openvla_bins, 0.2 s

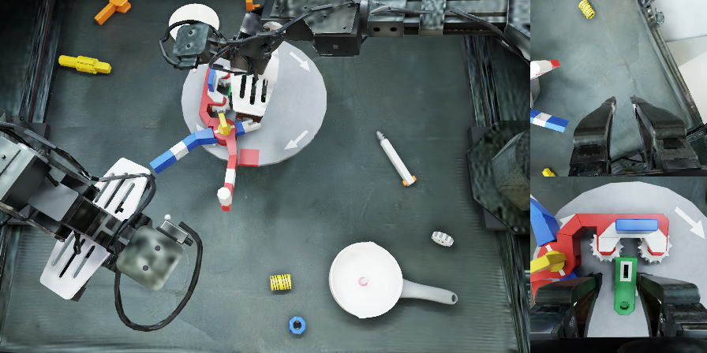R -32 -123 732, -25 29 92, 12 -94 32, 36. L -155 91 566, 23 42 88, -47 84 -28, 16. Camera 776, 0 -33 -95

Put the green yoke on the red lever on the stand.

134 123 112 128 129 127 145 128 128 128 128 128 128 61
